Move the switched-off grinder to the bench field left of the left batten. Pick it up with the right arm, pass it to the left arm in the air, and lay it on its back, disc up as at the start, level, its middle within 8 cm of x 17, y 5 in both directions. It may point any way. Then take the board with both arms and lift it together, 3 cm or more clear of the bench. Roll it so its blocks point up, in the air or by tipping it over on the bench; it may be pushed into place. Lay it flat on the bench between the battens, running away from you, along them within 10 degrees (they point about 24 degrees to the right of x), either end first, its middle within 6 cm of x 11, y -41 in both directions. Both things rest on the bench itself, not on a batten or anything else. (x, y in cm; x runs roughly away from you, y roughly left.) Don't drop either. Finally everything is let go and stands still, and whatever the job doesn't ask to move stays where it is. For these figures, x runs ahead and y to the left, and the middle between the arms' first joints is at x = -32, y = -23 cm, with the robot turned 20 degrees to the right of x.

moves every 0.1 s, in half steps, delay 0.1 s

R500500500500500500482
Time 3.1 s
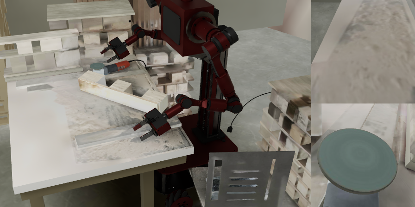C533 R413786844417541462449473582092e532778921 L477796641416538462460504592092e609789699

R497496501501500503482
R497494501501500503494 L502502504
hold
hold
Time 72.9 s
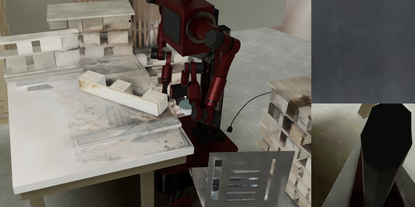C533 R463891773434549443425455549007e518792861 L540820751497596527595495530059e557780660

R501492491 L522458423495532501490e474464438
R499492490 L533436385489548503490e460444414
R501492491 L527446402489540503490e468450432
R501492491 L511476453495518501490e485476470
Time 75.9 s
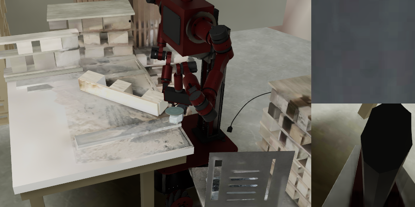C533 R463891773434549443425455548007e518792862 L533801698507599514594498466059e549729612

R501492491
R501494491
R499492490
R499492490
R501492491
R501492491
R501492491
R499492490
R501494491
R501492491
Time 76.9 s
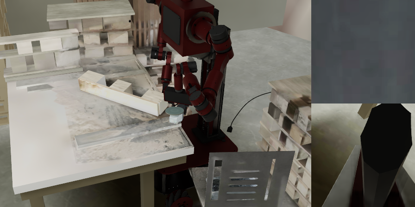C533 R463891773434549443425455548007e518792862 L533801698507599514594498466059e549729612

R501492491
R501492491
R501492491497498501540
R499492490497498501540
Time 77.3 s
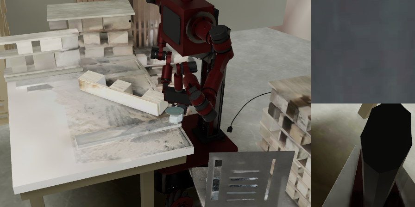C533 R463891773434549443425455548007e518792862 L533801698507599514594498466059e549729612

R499498497500500500529
R499502502500500500508
hold
hold
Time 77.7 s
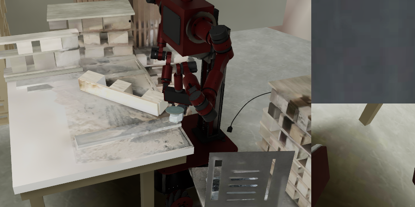C533 R464888769434547441425456548055e518792861 L533801698507599514594498466059e549729612

hold
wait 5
R504502509502502501500e503500506
R510508534505504499500e507504532
R521514563509504496500e512506563
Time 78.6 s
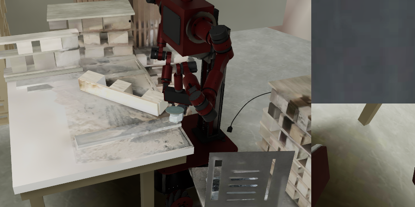C533 R463888770434547441425455548055e518792863 L533801698507599514594498466059e549729612

R534520592511506493500e514506587
R546520603513506489500e516502600
R556516602514502488500e516496602
R559510593514500488500e516492595
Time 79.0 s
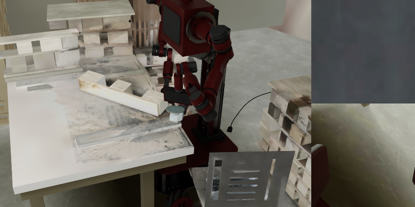C533 R471891788435555448424454547055e521793879 L533801698507599514594498466059e549729612

R551506574511498490500e514490575
R534502545506498494500e508492546
R514500520e503496518
R502500504
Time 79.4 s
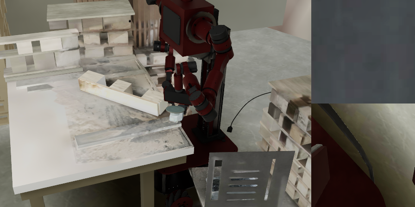C533 R480892801439562451421456543055e523791893 L533801698507599514594498466059e549729612

hold
hold
hold
L499504490499500497490e503490495
L497512466497502494490e515468483
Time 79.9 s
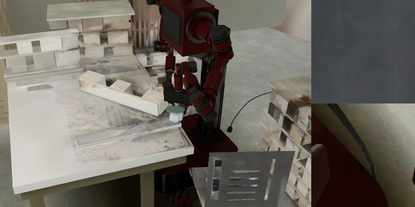C533 R481892802439563451421456542055e523791894 L533802698507599514594498466059e549727611

L494520436496502491490e530444469
L490524411499498490490e550422458
L481522398505492491490e566414458
L472518393508486498490e578418462
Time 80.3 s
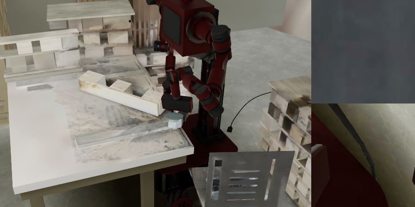C533 R481892802439563451421456542055e523791894 L532806684514598515593492464059e556716606

L467512397510482503490e582430471
L463506404509480508490e577446480
L467500425510484511490e563462488
L478498455507490509490e541478494
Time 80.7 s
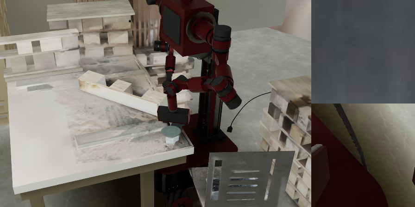C533 R481892802439563451421456542055e523791894 L526809664509597523597497474059e570703600

L491498481501494503490e515492497
L499500495
hold
hold
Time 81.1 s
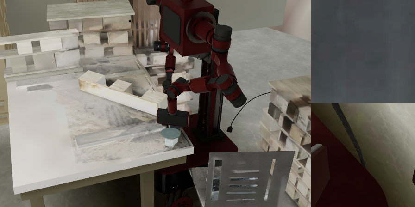C533 R481892802439563451421456542055e523791894 L524808661506596525597499477059e575701600

hold
L502500497
L506500494502498501490
L512502488502494501490
L515502486503494499490
L516502484503494499490
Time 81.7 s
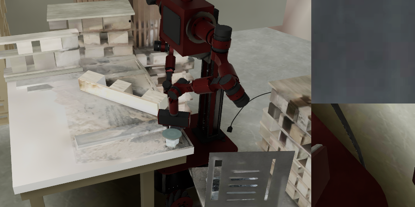C533 R481892802439563451421456542055e523791894 L525808659505596527598500481059e579701599

L515500483502494501490
L517500482503494499490
L517502482503494499490
L516502484502494501490
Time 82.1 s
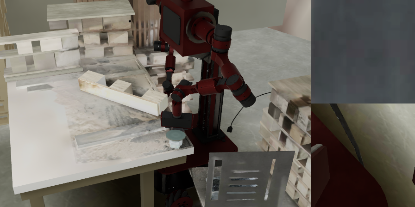C533 R481892802439563451421456542055e523791894 L528808657504596529599500486059e585702599

L516502484502494501490
L516502481501494498490
L516500481501494498490
L509500489
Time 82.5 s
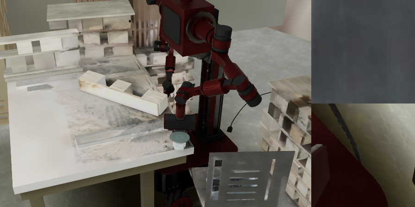C533 R481892802439563451421456542055e523791894 L532808653503595531600500493059e592702600

L506504490502500501490
L507506488502500501490
L502510489
L495512493500504500490
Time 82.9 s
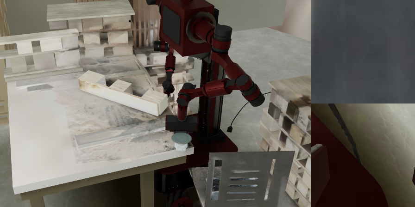C533 R481892802439563451421456542055e523791894 L533809652502595532600500495059e595702600

L496510495
L496508495500504500490
L494510494
L494510494500504500490
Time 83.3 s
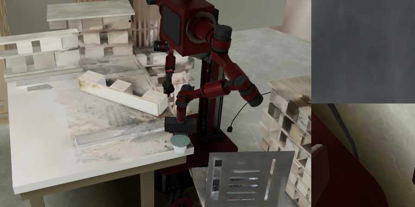C533 R481892802439563451421456542055e523791894 L532811651503594533600500492059e593702600

L496506495
L496504495501502498490
L493504496501504498490
L493504496
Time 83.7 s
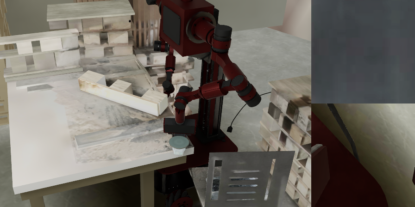C533 R481892802439563451421456542055e523791894 L531812651504594534599499490059e590702600

L493504496499504502490
L494504494
L494504494500502500490
L494504494500502500490
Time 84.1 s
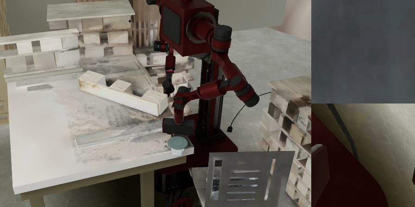C533 R481892802439563451421456542055e523791894 L530813651505594534599500487059e588702600

L493502496500504500490
L493502496
L491504495500504500490
L492504493
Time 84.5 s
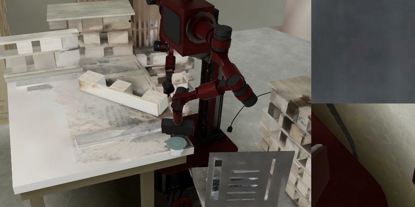C533 R481892802439563451421456542055e523791894 L530813651506594535599499486059e586702599

L493504491500504500490
L500500500500500500490
L500500500500500500490
L504500493
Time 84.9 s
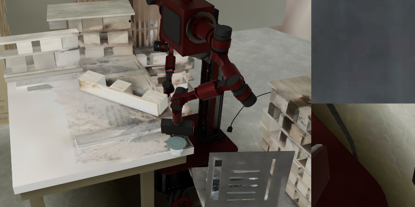C533 R481892802439563451421456542055e523791894 L530813651507593535599498486059e586702599

L506498497
Le504500500
hold
hold
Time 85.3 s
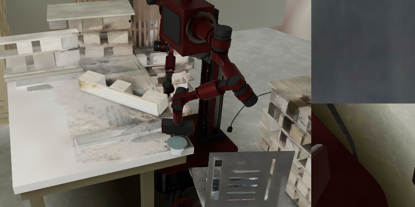C533 R481892802439563451421456542055e523791894 L530813651506593535599499486059e587702599

hold
L498498496
L496492495
L488494493499508502490
L480498491499512502490
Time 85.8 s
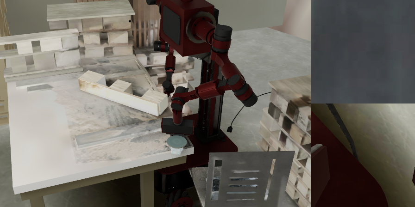C533 R481892802439563451421456542055e523791894 L529812651506593536599499485059e586701599

L478500490499512502490
L477500489497512501490
L484504488497508501490
L488508488
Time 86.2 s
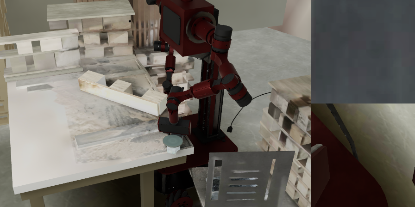C533 R481892802439563451421456542055e523791894 L526811651510593535597499477059e580700599

L492510486
L494510487
L495506488499502502534
L495504488499502502534
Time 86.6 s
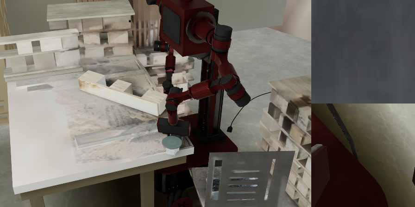C533 R481892802439563451421456542055e523791894 L526813650509593534597499476065e579701599

L497502494497500501522
hold
hold
hold
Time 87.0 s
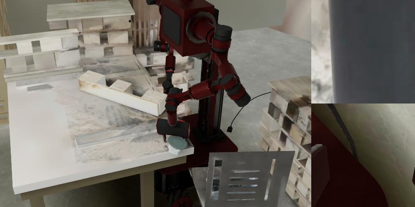C533 R481892802439563451421456542055e523791894 L525813649509594533597499476093e579700599

L501488498
L501476498
L498472499
L498478499
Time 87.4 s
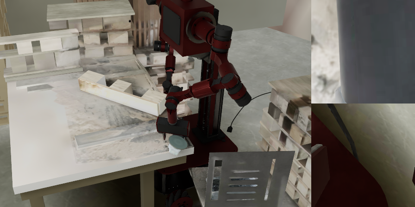C533 R481892802439563451421456542055e523791894 L524811648508594533597500475093e580700599

L500478500
L500474500
L500472500
L500472500
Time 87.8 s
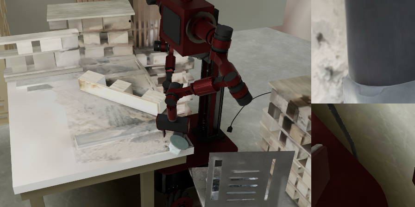C533 R481892802439563451421456542055e523791894 L524805648508594532597500475094e582698599

L500472500
L500470500
L500470500
L500482500
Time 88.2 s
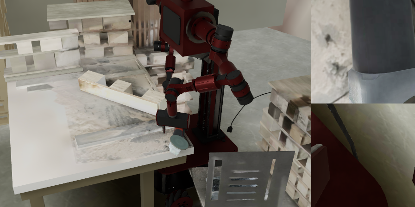C533 R481892802439563451421456542055e523791894 L524799648508594532597500475094e584696599

L500482500
L502476501
L502472501
L500478500
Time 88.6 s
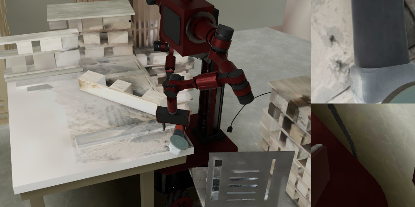C533 R481892802439563451421456542055e523791894 L524794648508594533597500475094e586695599

L500490500
hold
hold
hold
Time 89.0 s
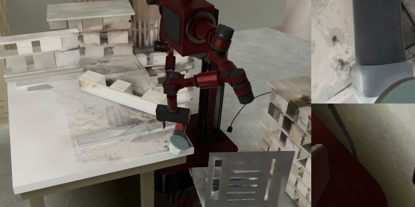C533 R481892802439563451421456542055e523791894 L524792648508594533597501475094e587695599

L508508502500498507491
L513516505501496514491
L517522507502496517489
L518522508501496519491
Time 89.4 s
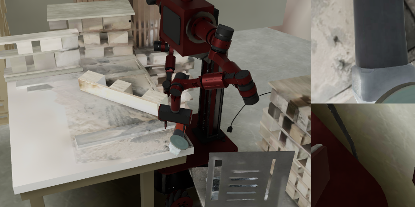C533 R481892802439563451421456542055e523791894 L525794648500594533597508477084e594697600

L519522507501496519500
L519520507502496517500
L519520507502496517493
L518522506500496516493
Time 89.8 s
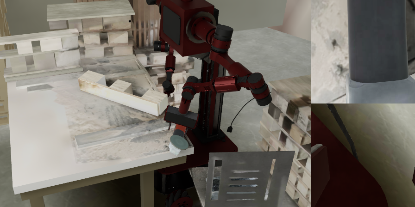C533 R481892802439563451421456542055e523791894 L528798650486593533595521479077e608702603

L518524506500496516500
L517520507501496514500
L509522508501498510500
L502526508500500507500
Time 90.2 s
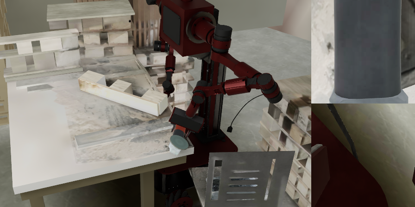C533 R481892802439563451421456542055e523791894 L531802651475591533593532482073e619704607

L499526509
L499526509
L495526509
L493524508
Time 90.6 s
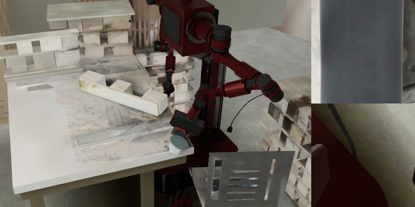C533 R481892802439563451421456542055e523791894 L531808653472590533592535482073e618704606

L496516507
L497514505
L495516504
L498512503
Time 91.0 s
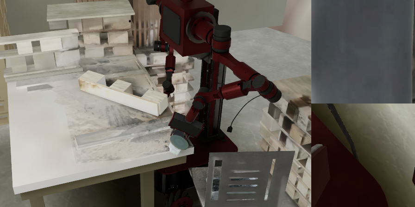C533 R481892802439563451421456542055e523791894 L530811654472590533592535482073e614705605

L501506503500500500460
L500502500500498500460
L500500500500498500460
L502500501500500500460
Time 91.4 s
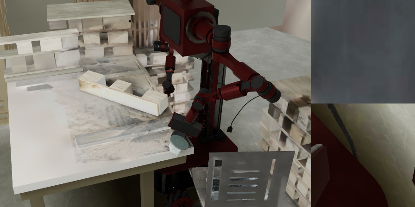C533 R481892802439563451421456542055e523791894 L529812655472590533592535482059e612705605

L502500501500500500460
L502498501
L500494500
L497494498498502492490
L496498495497504485490
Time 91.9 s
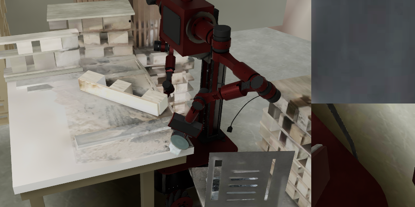C533 R481892802439563451421456542055e523791894 L530812654473591533593533484059e611705604

L492500493496510484490
L491500495494510483490
L493500496495508488490
L493500496496506491490
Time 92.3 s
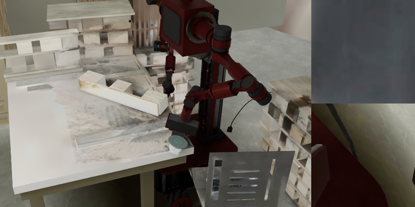C533 R481892802439563451421456542055e523791894 L529812654487594531596520480059e601704601

L493500496495506488490
L493500496495508488490
L493500496498506492490
L496500495498506492490
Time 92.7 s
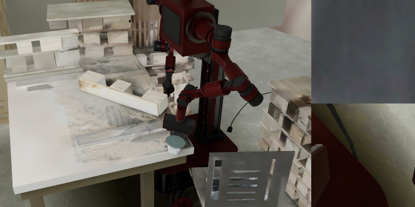C533 R481892802439563451421456542055e523791894 L528812654496595530597511477059e591702600

L494500494498506492490e470500499
L494500494498506492490e468500500
L495500497496506491490
L496500495497504494490
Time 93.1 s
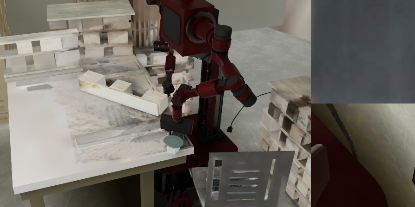C533 R481892802439563451421456542055e523791894 L527812654503596529597504474059e584702599

L496502495499506495490
L494502494497506494490
L494502494495506493490
L496502495497506494490
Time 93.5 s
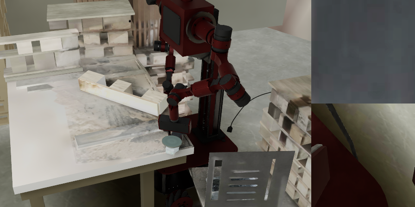C533 R481892802439563451421456542055e523791894 L527813654509596527596498473059e578701599

L496504495
L498506496
L499504495
L499502495
